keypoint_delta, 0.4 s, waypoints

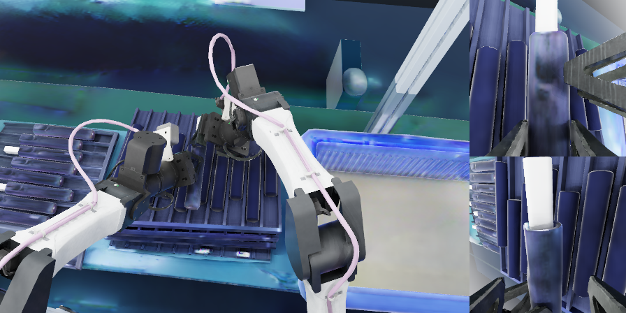R -47 763 418, -57 81 13, 81 58 -6, 63. L -78 779 383, 51 63 59, 81 -59 -7, 30. Camera 1051, 2 89 46, 100 -2 0

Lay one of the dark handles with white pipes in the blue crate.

R483521507505503505498498507 L500500500476518502524482498
